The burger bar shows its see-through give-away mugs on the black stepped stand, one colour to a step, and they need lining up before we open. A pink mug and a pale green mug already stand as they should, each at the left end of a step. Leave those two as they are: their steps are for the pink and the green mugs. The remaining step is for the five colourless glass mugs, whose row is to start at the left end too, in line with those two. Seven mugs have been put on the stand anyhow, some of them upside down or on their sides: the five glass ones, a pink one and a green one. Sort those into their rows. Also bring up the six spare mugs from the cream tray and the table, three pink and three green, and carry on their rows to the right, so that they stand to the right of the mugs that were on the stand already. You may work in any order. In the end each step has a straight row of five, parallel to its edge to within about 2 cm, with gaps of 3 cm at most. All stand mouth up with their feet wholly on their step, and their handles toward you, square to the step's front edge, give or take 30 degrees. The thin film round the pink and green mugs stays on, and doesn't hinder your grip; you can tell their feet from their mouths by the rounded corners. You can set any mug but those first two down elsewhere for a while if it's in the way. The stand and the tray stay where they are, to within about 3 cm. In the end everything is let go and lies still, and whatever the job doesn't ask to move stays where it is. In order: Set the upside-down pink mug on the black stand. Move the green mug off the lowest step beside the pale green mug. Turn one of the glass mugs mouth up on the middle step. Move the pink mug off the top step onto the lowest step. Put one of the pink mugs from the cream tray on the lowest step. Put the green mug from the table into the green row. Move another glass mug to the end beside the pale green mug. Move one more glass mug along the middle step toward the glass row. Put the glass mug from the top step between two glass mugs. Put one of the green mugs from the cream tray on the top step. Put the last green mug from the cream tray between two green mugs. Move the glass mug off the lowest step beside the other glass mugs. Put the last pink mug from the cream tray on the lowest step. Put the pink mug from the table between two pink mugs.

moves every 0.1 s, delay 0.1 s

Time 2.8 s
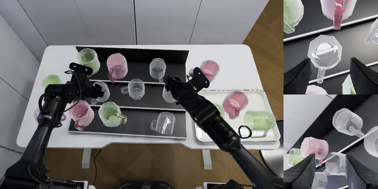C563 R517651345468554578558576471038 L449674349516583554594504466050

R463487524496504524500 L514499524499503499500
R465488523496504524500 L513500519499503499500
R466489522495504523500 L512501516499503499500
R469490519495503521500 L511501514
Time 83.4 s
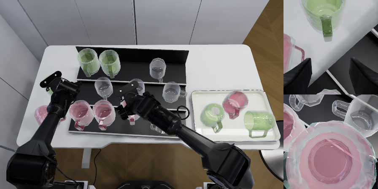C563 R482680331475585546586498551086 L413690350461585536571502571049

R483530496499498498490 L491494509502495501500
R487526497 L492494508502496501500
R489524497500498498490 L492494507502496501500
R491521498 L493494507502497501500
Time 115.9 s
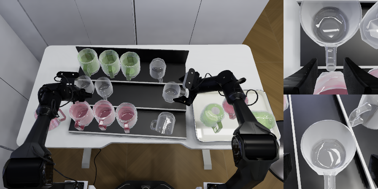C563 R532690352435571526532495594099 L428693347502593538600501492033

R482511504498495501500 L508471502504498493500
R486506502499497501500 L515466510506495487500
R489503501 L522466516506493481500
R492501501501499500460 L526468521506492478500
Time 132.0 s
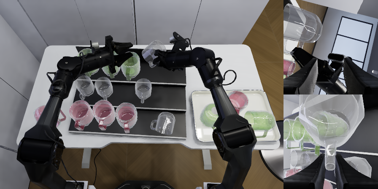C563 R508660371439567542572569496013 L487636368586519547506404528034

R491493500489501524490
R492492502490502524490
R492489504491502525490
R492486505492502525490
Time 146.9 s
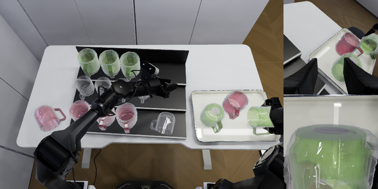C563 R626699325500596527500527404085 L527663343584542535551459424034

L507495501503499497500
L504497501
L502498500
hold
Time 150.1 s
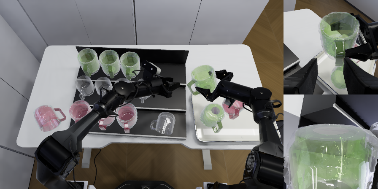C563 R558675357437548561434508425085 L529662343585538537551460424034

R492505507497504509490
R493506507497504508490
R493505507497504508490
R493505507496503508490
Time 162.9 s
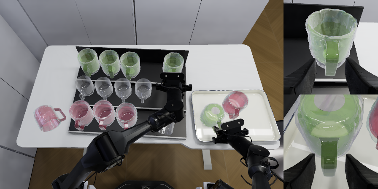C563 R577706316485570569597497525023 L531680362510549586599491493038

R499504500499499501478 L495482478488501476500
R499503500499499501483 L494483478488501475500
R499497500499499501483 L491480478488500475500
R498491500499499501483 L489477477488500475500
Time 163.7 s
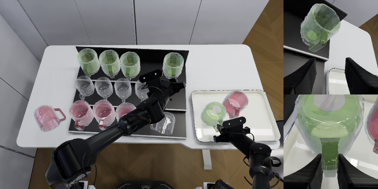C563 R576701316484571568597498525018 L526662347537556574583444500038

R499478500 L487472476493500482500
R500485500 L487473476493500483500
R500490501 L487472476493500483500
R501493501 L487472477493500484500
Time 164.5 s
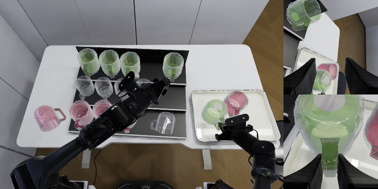C563 R576695316483571568597498526018 L516638330560547565553416512038

R501497501 L493481484494501483500
L494483485495500485500
L495484487495500485500
L496486490495500486500
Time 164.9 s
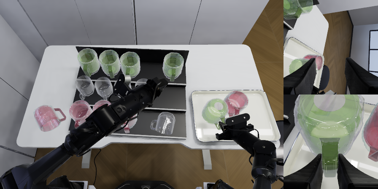C563 R576694316483571568597498526018 L513632326566541562540410517038

L497488492496500488500
L497490493496500489500
L497492494497500491500
L497495496498500493500
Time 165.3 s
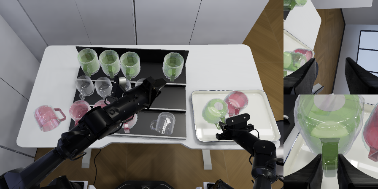C563 R576694316483571568597498526018 L512628323571536561530407521038

L499494497497500492500
L500493499497500490500
L500491499497500489500
L500493499498500491500
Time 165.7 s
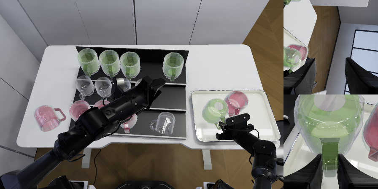C563 R576694316483571568597498526018 L512626323574532560522405524038

L499496499499500495500
L499498500
hold
hold
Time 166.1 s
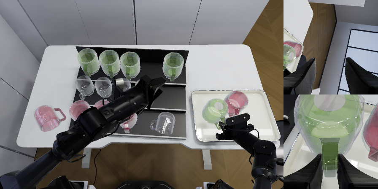C563 R576694316483571569597498526018 L512625323575530559519405525038

R498496501500502503490
R496492502500503506490
R491486504501507512490
R487482505502509517490
R484479507502510521490
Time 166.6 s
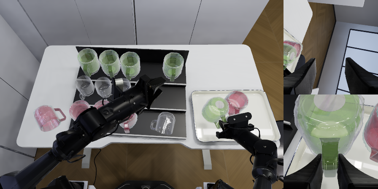C563 R575692317482569570598505521018 L512625323575529559517405525038

R483477508502510523490
R481475508502510523490
R480474508502510524490
R479472509501509524490
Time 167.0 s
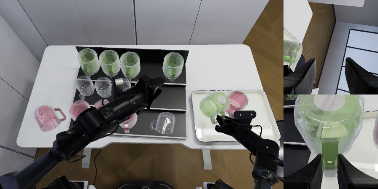C563 R570683320474561575595531507018 L512625323575529559517405525038

R477470509501508525490
R472464510501507525490
R467459511500506525490
R464456511499506525490
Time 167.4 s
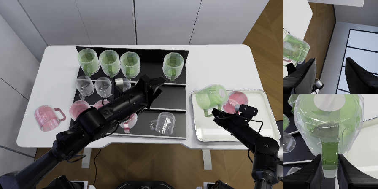C563 R563674323467554577585552500018 L512625323575529559517405525038

R465456511499506525490
R470461511499506525490
R473465510498505525490
R476469509497504525490
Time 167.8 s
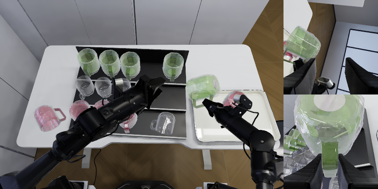C563 R551659327456543579565576495018 L512625323575529559517405525038

R478472509497504525490
R480475509495503525490
R481477509494503525490
R481476509493502525490
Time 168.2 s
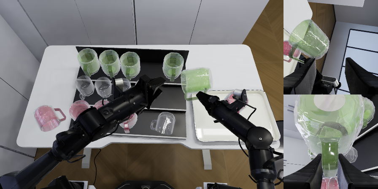C563 R543650329447532578542590491018 L512625323575529559517405525038

R481476509493501524490
R481475508493500524490
R480475508492500524490
R479475507491499524490
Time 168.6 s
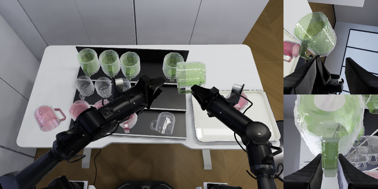C563 R537642330439523576516597484018 L512625323575529559517405525038

R478474507490499524490
R480477506491499521490
R482479505492498519490
R489488505494499512490
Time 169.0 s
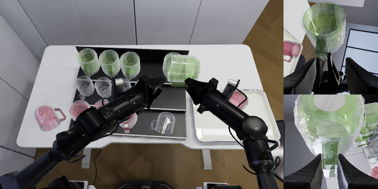C563 R531634332434515573495597476018 L512625323575529559517405525038

R495495505497500506490
R499500504498501502490
R500501504
R500501504
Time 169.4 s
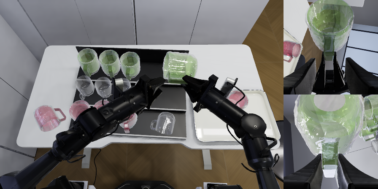C563 R529632332432512572488596473018 L512625323575529559517405525038

R500502504
R500502503
R500501502
hold
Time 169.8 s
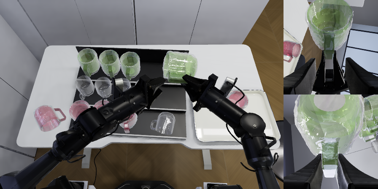C563 R529632333433512573488595472018 L512625323575529559517405525038

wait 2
L507503506
L514505512
L517507516
L518507517
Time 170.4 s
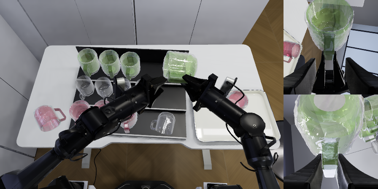C563 R529632333433512573488595472018 L515626325575529559518405525038

L516505514
L514503512
L512501510
L511501509500500499500
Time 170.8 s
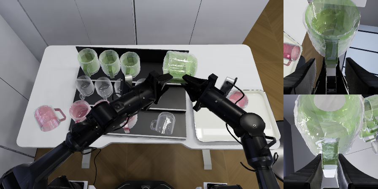C563 R529632333433512573488595473018 L518628328575530559518405525038

L509501507
L508501507
L508501506
L508501507
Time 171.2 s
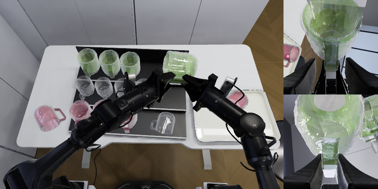C563 R529632333433512573488595473018 L521629330575530559518405525038

L508500506
L508500506
L506500505500500499462
L505500504500500499462
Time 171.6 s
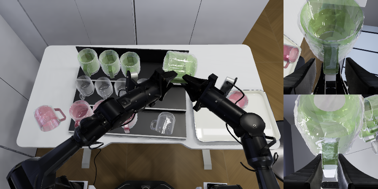C563 R529632333433512573488595473018 L522629331575530559518405525023

L504500503499500499478
L503500502499500499483
L504500502499500499483
L503500502499500499483
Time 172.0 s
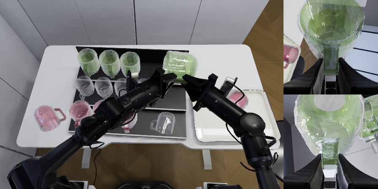C563 R529632333433512573488595473018 L522629332575529559518405525018

L503499502
L502500501
hold
hold
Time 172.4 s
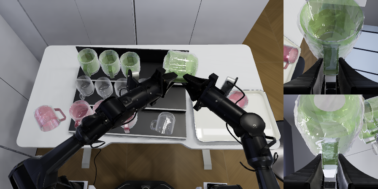C563 R530632333434512574488595473018 L523629332575529559518405524018

hold
R499500499500499501522
R499500499500499501522
R499500499500499500516
L499497499
R500502500 L498496499503500501490
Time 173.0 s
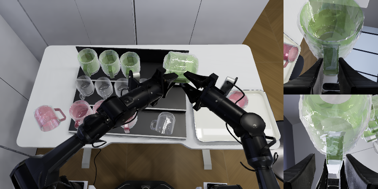C563 R529631333433511573487595473038 L523630332575530559516405528018

R500502500 L498496499503500501490
R501502501 L498496499
R501502500 L498496499
L499496499
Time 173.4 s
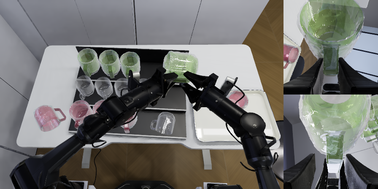C563 R529631333433511573487596473038 L523630333575530559517405527018

R504501495 L499497499
R509500491 L500498499
R512502483498498498500
R513504476497497495500
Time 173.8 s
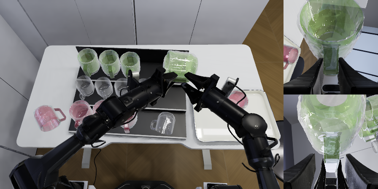C563 R531631331432512573488595473038 L523630333575530560517405526018

R504511477494494491500 L497498499500500501490
R496517480492492487500 L494496499501500502490
R493520485491492485500 L487493508504500510490
R493520487490492484500 L481491517506500517490
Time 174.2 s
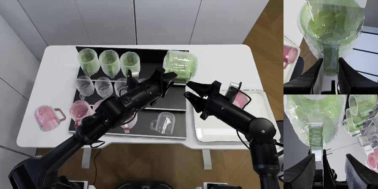C563 R531636324429527566502594465038 L522628332574530560519405524018

R493523489489493484500 L479495524507500522490
R494526491489493484500 L482504526506501525490
R495527491489494484500 L487517526504502527490
R496528492489494484500 L490525525504502527490
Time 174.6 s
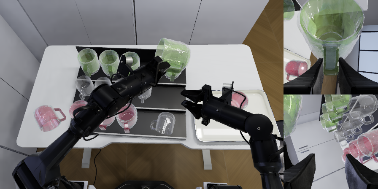C563 R528643321430547554523586455038 L516625340567540563541410513018

R496529490489494484500 L491531524504502527490
R495530489489494484500 L490534524504502527490
R494532488489493484500 L488535524504501528490
R493532488490493484500 L486536523504501528490
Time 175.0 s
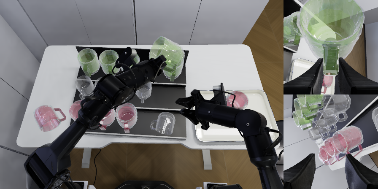C563 R526653317437565541542574447038 L514634346556552564565424506018

R492533487491492484500 L485536523504501527490
R491532487491492484500 L484536523503501527490
R491532489493492484540 L484537524502501527490
R492531490494493483540 L483538525502501528490
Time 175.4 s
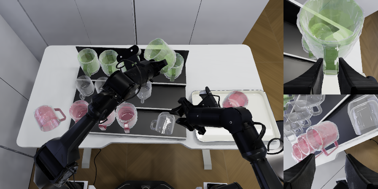C563 R522664312446580527560559445054 L511644353541562567583445500018

R493530492496493482540 L484541525501501528490
R494529494497494481526 L485542525501501527490
R494526496499494481513 L488543525500501525490
R495525498501494481500 L491543524499501524490
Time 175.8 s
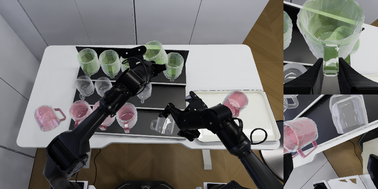C563 R519673309460589519573544448097 L508655359527568568594467496018

R496522499503495481500 L494543522499501521490
R496521501505495481500 L496542520499500519490
R497518502507495482500 L497537516499500515490
R498516502508495483500 L499533513499500513490
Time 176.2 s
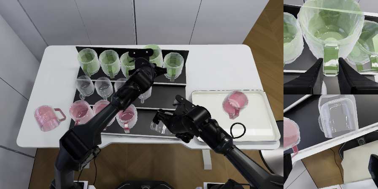C563 R517680308479596519585528456099 L506669367513571569599487494018

R499513502509496484500 L499527509498500510490
R500512502510496485500 L500524507499500508490
R501511502511496485500 L499520505499499506490
R503511502511496486500 L499518504499499505490
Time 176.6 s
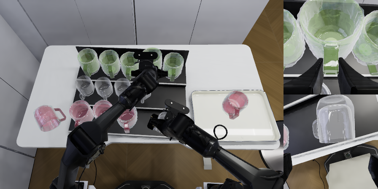C563 R515684308494596528592516464099 L507676370507572569600497493018

R504511503512495486500 L499518503499500504490
R504510503512495487500 L499517502498499504490
R503509504512495489500 L499517502498499503490
R502508505511496491500 L498518501498499503490
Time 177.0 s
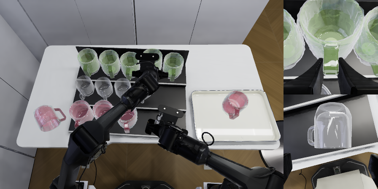C563 R516687308507591541596505472099 L507680371506572569600500492018

R501508505508497494500 L498517501
R500509505506497497500 L498518500
R500507504503498499500 L498515500
R499505503 L498513500
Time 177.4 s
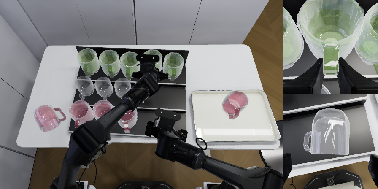C563 R516689309511587548597501475099 L507682371506572569600501491018

R499503502 L497510500
R499503501 L497510500
R499503501 L497510499
R500503501 L497509499
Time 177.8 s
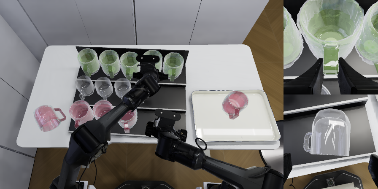C563 R516689309511587548597502476099 L507683371505572569600501492018

R500503501 L498506499
R500502501 L499503499
hold
hold
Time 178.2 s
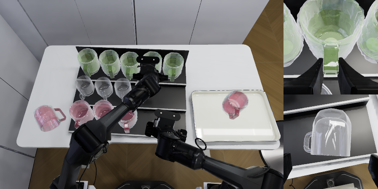C563 R516690309510587548597502476099 L507685371504573568600502492018

hold
R501510506 L499500500500499500522
R502520512501501500500 L499500500500499500522
R502528516 L499500500500500500517
R503530518501502501500
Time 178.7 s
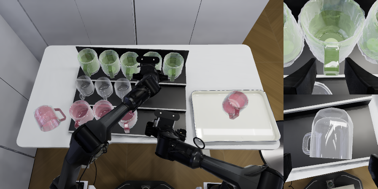C563 R516694311511587549597501476099 L507685371504573569600502493038

R502528518 L499496494
R502525517500502501500 L499491489
R502520515 L497481479502506505500
R502517512500502501500 L494473472504511510500
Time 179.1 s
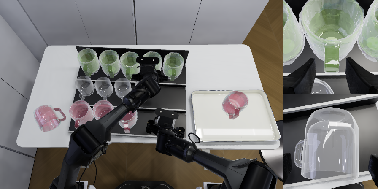C563 R517704316511587549597502475099 L506683369504573568600502492039

R502510508 L495478480504509508500
R502506506 L493480482505511510500
R502504505 L491482480506514513500
R502503504500501501460 L489481476507517516500
